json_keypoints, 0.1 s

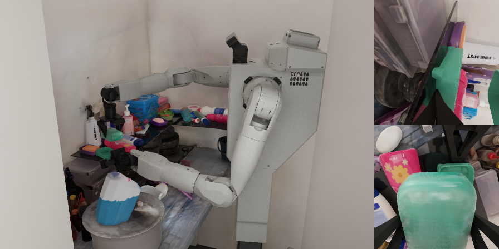R 722 -75 406, -1 0 -100, 69 73 -1, 78. L 705 -5 297, 68 -65 -34, 24 -23 94, 0. Base. Camera 154 1581 1077, 10 -93 -34, -99 -11 0
{"right": {"points": [723.3, -74.6, 525.9, 688.3, -110.2, 406.4, 755.4, -39.2, 405.5]}, "left": {"points": [623.0, 73.2, 337.1, 707.1, -7.2, 306.2, 702.3, -2.6, 287.3]}, "base": [0.0, 0.0, 0.000]}

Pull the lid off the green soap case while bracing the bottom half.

{"right": {"points": [714.8, -103.3, 528.6, 681.3, -136.9, 409.1, 745.4, -70.2, 408.2]}, "left": {"points": [623.5, 73.3, 336.9, 707.6, -7.1, 305.8, 702.8, -2.4, 287.0]}, "base": [-0.1, -0.1, 0.000]}
